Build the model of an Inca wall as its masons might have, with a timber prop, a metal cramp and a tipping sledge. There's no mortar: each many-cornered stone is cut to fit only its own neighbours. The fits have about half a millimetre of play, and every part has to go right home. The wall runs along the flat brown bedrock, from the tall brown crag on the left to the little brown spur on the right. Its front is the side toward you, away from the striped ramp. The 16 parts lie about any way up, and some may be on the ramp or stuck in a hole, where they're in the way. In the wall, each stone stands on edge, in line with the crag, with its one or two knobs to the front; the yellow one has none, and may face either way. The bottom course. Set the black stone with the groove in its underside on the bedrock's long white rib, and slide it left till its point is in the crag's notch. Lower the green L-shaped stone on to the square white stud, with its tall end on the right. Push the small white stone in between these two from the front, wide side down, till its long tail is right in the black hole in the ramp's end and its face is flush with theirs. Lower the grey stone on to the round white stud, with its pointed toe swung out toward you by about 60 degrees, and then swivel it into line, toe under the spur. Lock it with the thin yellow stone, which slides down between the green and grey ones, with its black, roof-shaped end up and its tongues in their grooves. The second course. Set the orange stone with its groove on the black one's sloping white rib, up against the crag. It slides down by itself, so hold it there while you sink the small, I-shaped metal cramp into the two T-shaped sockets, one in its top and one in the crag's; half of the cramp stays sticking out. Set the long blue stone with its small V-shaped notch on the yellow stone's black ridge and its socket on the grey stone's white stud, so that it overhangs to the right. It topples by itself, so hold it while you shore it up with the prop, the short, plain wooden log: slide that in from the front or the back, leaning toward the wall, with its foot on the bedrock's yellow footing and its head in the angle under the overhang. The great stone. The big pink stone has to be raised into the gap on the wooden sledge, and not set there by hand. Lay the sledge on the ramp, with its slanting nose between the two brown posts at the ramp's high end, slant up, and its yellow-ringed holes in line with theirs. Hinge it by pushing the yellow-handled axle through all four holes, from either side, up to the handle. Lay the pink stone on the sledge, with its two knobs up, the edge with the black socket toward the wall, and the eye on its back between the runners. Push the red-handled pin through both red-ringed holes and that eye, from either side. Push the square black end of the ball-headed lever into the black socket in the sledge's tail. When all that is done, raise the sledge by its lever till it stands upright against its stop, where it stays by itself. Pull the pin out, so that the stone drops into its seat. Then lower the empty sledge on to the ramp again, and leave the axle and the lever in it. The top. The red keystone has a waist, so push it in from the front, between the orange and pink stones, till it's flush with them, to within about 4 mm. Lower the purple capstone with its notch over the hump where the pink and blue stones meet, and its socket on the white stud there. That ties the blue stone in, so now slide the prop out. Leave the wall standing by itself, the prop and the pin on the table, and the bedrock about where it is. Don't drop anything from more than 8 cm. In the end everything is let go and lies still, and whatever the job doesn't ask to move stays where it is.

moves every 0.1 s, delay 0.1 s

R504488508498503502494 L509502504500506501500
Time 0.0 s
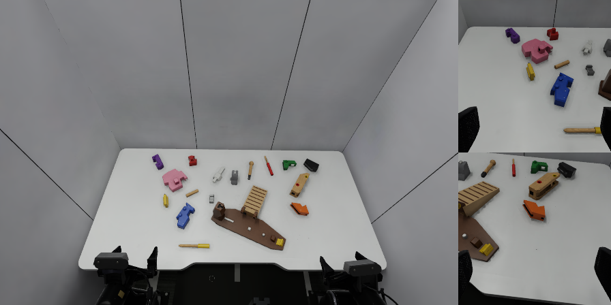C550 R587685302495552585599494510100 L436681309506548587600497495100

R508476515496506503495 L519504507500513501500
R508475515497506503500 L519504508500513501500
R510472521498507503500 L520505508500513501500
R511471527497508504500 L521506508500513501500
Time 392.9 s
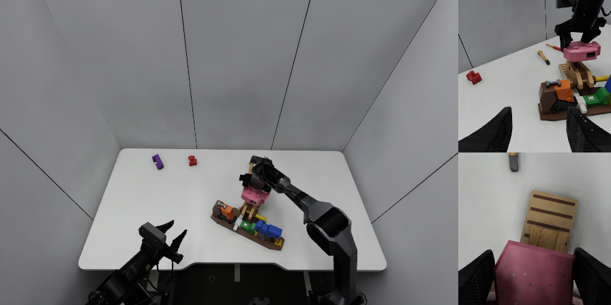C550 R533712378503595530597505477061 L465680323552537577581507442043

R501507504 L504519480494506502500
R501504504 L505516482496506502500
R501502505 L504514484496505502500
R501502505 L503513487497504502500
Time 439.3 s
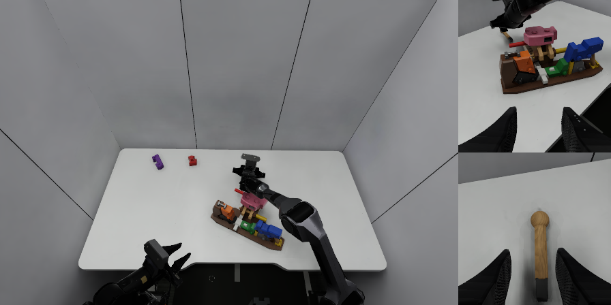C550 R531730415514565574598501480034 L470690310563545563571499429035

R505517511
R504515511
R503515512
R503513509
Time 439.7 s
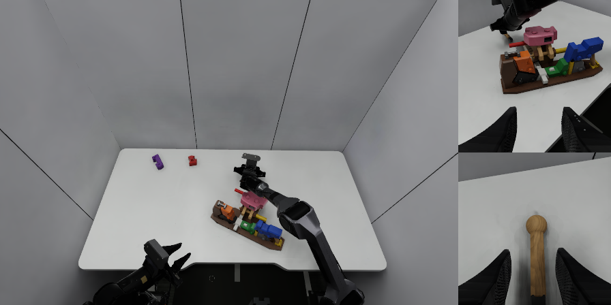C550 R533734419515566574598501480034 L470690310563545563571499429035

R503512507
R503511507
R503512507
R503512508
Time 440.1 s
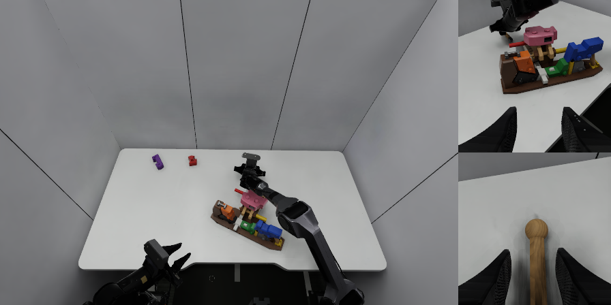C550 R533736421515566574598501480034 L470690310563545563571499429035

R503513508
R503511506
R503509504
R502507502
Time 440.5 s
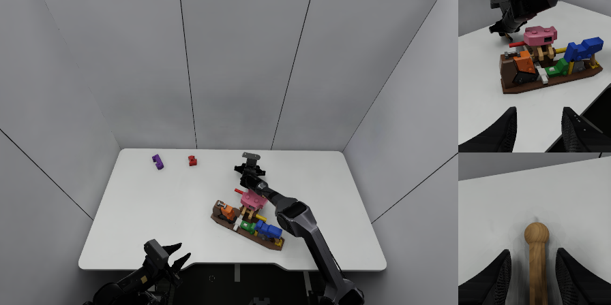C550 R534738423515566574598500480034 L470690310563545563571499429035

R502507502
R502507501
R502506501
R501506501
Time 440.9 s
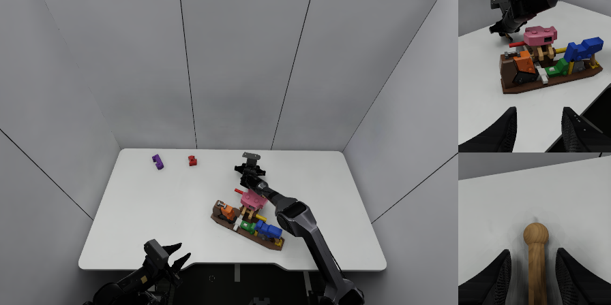C550 R534738424515566573598500480034 L470690310563545563571499429035

R500504501
hold
hold
hold
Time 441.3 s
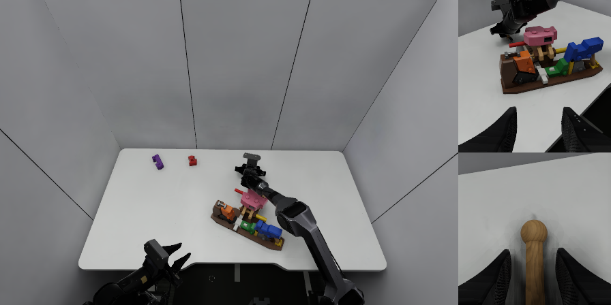C550 R534740424515567573598500480034 L470690310563545563571499429035

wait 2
R500499500500500500466
R500500500500500500466
R500500500500500500481
R500500499500500500488
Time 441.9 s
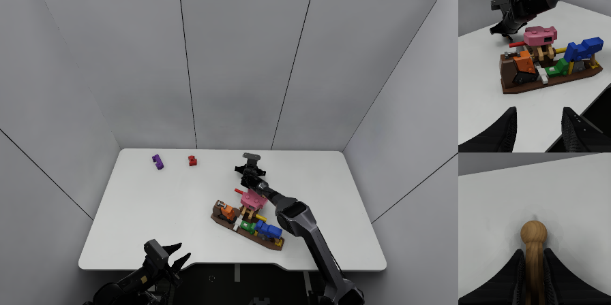C550 R534740424514567573598501480013 L470690310563545563571499429035

R500499500500500500488
R500500500500500500488
R500493500
R501487500
R501482500
R501476500
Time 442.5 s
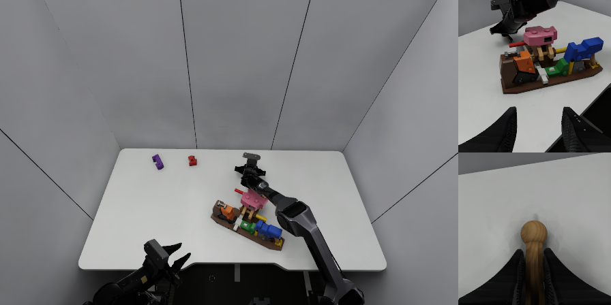C550 R534740424514567573598500481013 L470690310563545563571499429035

R502480500
R502486500
R503492500
R503494500
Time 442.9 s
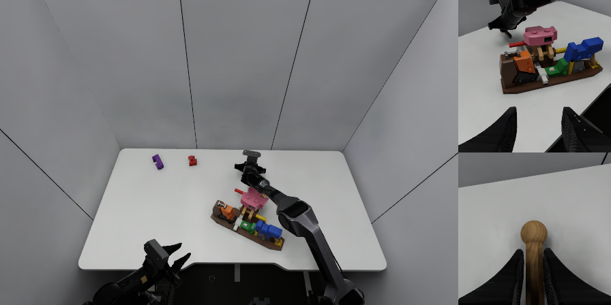C550 R533735424513567573598502482013 L470690310563545563571499429035

R503494500
R503494500
R502494500
R501496500
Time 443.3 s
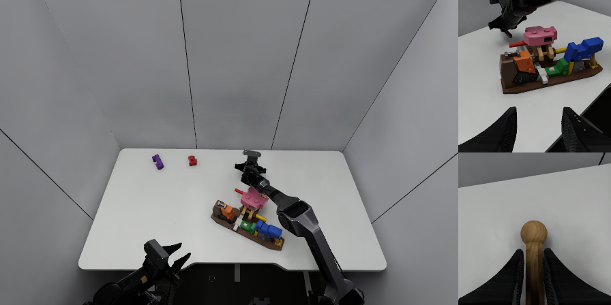C550 R534734424513567573598501481013 L470690310563545563571499429035

R501497500
R500499500
hold
hold
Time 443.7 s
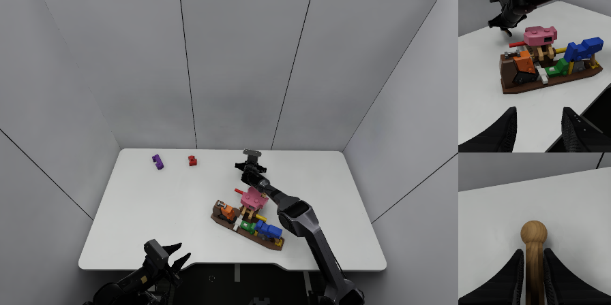C550 R534733424514567573598501481013 L470690310563545563571499429035

hold
R515501500500504500490
R529501501500508500490
R542502500500511499490
R549503499499512499490
R546503497499512499490
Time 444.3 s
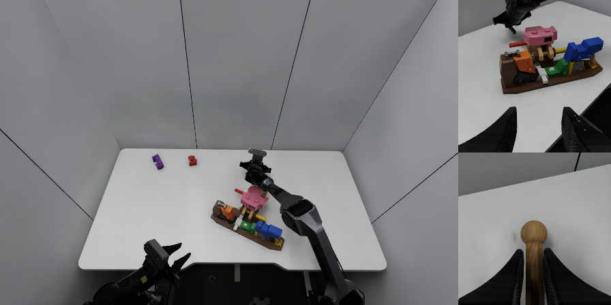C550 R542733424519567572596501473013 L470690310563545563571499429035

R545502495499512499490
R544502493500512499490
R542502493500511499490
R543503492500511499490
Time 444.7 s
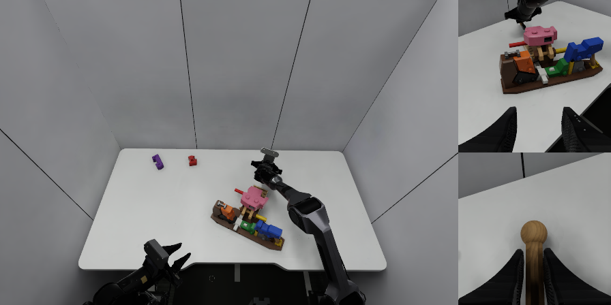C550 R557732422529567568592500461013 L470690310563545563571499429035

R541503491500510498490
R536503491500509498490
R528503493500507499490
R520507494500505499490
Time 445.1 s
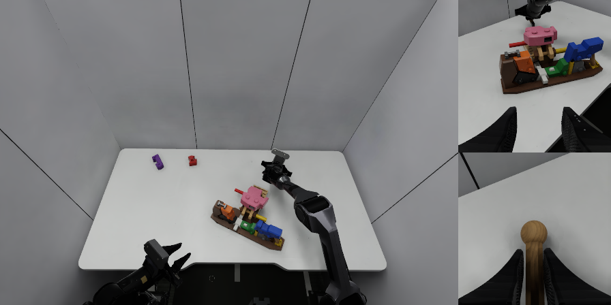C550 R569732420537567565587500451013 L470690310563545563571499429035

R515511495500504499490
R512514495
R510514496
R508514496499502499490
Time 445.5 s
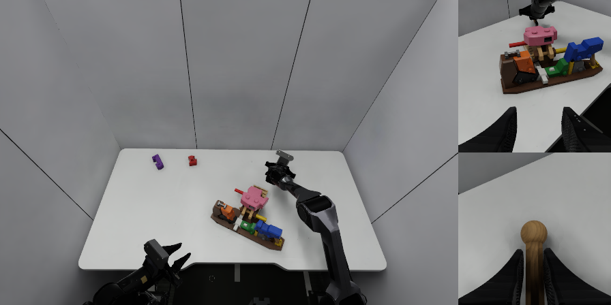C550 R574734419540566564585500447013 L470690310563545563571499429035

R504515497
R502517498
R501519498
R501518498
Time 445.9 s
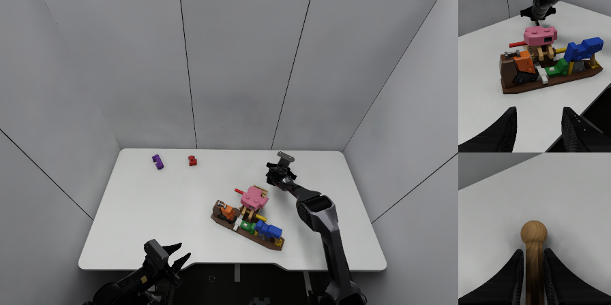C550 R575736419541566563584500446013 L470690310563545563571499429035

R500514498
R500510498
R500509498
R500509498
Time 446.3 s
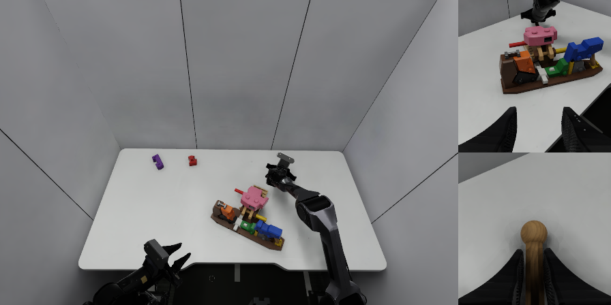C550 R575737419541566563584500445013 L470690310563545563571499429035

R500509498
R500509498
R500507498
R500504499
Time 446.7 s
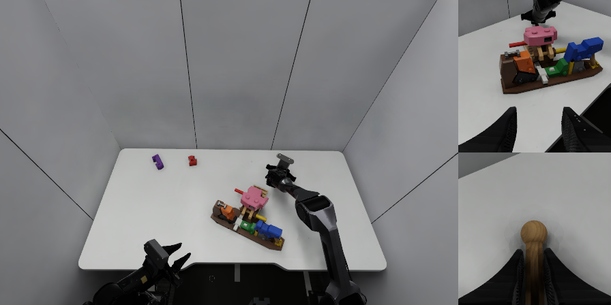C550 R575739418541566563584499446013 L470690310563545563571499429035

hold
hold
hold
R500500500500500500526
R500500500500500500526
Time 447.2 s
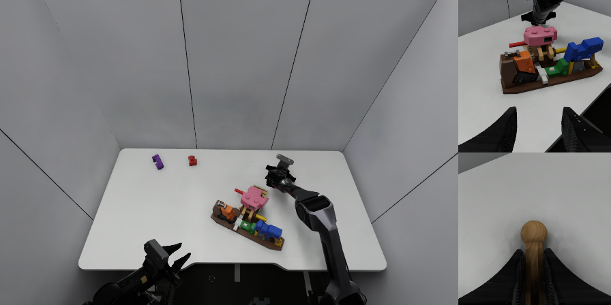C550 R575739418541566563584499446016 L470690310563545563571499429035

R500500500500500500518
hold
hold
hold
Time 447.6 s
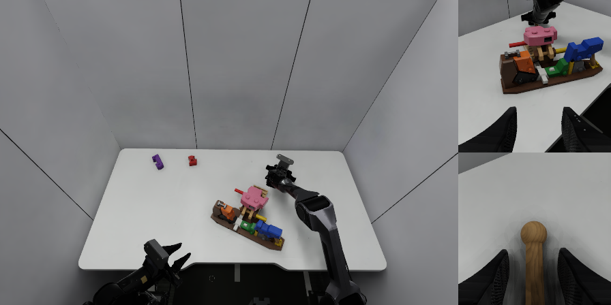C550 R575739418541566563584499446037 L470690310563545563571499429035

hold
R496493493
R491486486
R486477479
R482469476
R486469479497501502500
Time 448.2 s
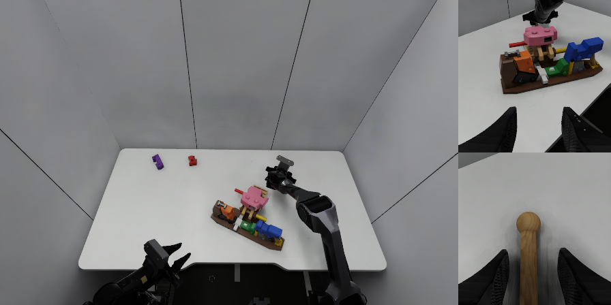C550 R573737414541567562584498446037 L470690310563545563571499429035

R493473483493504503500
R500482491490503505500
R503488499489502506500
R503492503491501506500
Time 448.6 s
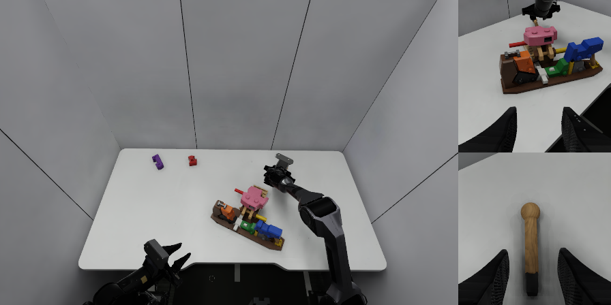C550 R570730409539573557583498445037 L470690310563545563571499429035

R502492505492500506500
R499495505491498507500
R497497504491497507500
R498499502494498505500
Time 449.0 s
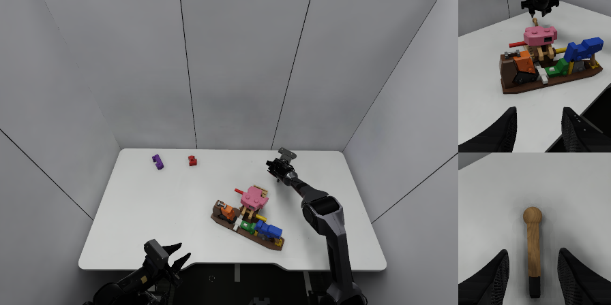C550 R571728411533580550584500445037 L470690310563545563571499429035

R499500500496499502500
hold
R498499499
R499498499
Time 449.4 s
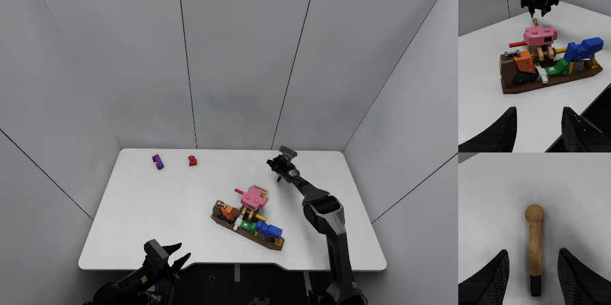C550 R571728411530583547584500446037 L470690310563545563571499429035

R499498500
R498498500
R499499500
hold
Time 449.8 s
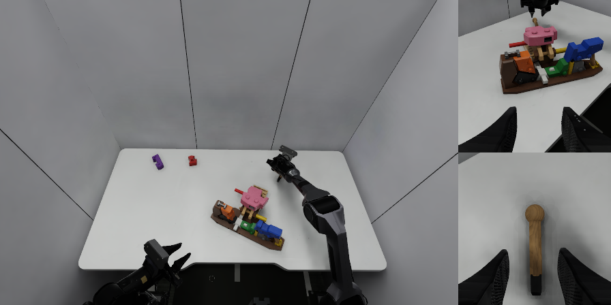C550 R571727411530583547584500446037 L470690310563545563571499429035

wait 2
R503509505
R506518509
R506516508
R507515510
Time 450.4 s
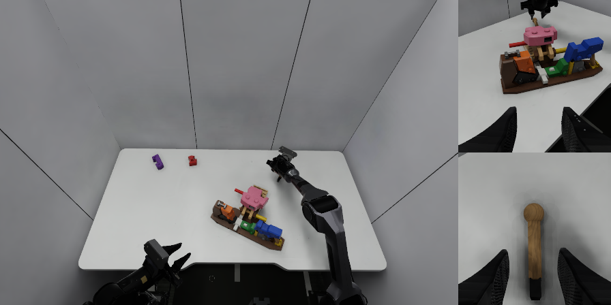C550 R572731412530584545584499446037 L470690310563545563571499429035

R506512512
R505510513
R504507510
R503505509
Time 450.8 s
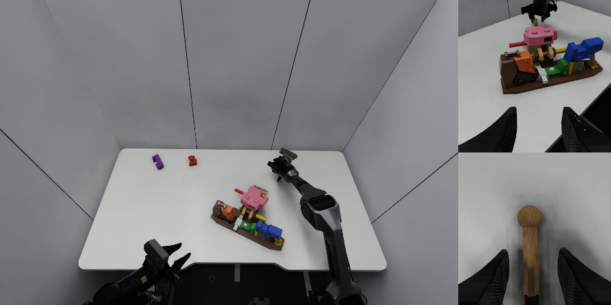C550 R574736414531584544584498445037 L470690310563545563571499429035

R502504509
R502504509
R503505509
R503505509
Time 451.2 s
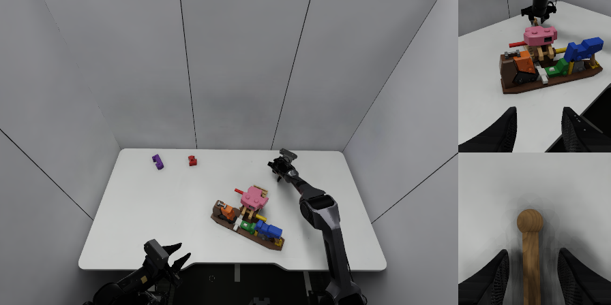C550 R574738415530584544584499445037 L470690310563545563571499429035

R503505509
R502503507
R501500505
R501498505
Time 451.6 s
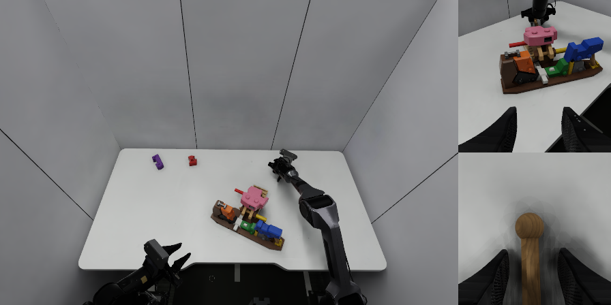C550 R575741417531584544584498445037 L470690310563545563571499429035

R500497505
R500498504
R500498504
R501498503
R501499502
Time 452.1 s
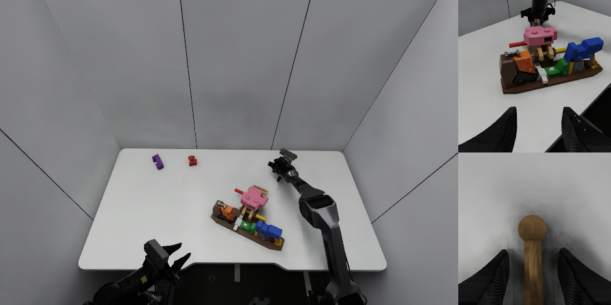C550 R575740418530584545584499446037 L470690310563545563571499429035

hold
hold
hold
hold
R500500500500500500462
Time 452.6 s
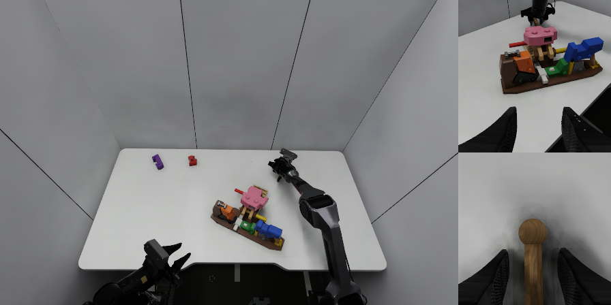C550 R575740418530584546584500446037 L470690310563545563571499429035

R500500500500500500462
R500500500500500500478
R500500500500500500488
R500500500500500500487
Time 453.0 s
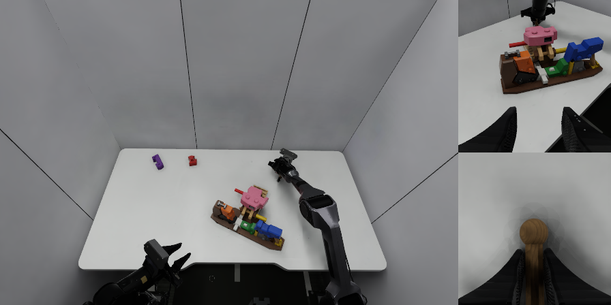C550 R575740418530584546584500446013 L470690310563545563571499429035

R500500500500500500488
R500494500
R501488499
R501482499
R501477499
R500481499
R500487499
